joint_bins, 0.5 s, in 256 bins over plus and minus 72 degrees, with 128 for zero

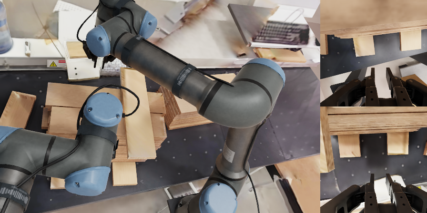R joints -52 -112 -78 -83 94 -133, 575 -8 224, -8 1 -100, 18 98 0, 24. L joints -111 -54 -128 -85 91 -7, 195 90 237, 5 -1 -100, -25 -97 0, 23. Camera -100 216 1007, 47 -41 -78, -27 -91 32

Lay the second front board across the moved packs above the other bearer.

139 109 145 131 129 143 69 185 143 109 132 125 183 67
